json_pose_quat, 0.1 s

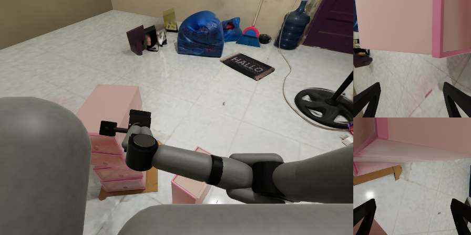R 460 205 479, 65 29 -70, 76 -13 64, 89. L 487 518 489, 66 -41 -63, -66 8 -74, 75. Base. Camera 65 60 955, 69 0 -72, 0 -100 -1
{"right": {"position": [0.460, 0.205, 0.479], "rotation": [0.133, 0.660, 0.645, 0.361], "gripper": 0.089}, "left": {"position": [0.487, 0.518, 0.489], "rotation": [0.151, -0.546, 0.719, -0.403], "gripper": 0.075}, "base": [0.000, 0.000, 0.000]}

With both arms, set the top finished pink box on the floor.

{"right": {"position": [0.464, 0.213, 0.481], "rotation": [0.141, 0.650, 0.648, 0.370], "gripper": 0.090}, "left": {"position": [0.489, 0.518, 0.485], "rotation": [0.143, -0.543, 0.723, -0.402], "gripper": 0.077}, "base": [0.000, 0.000, 0.001]}
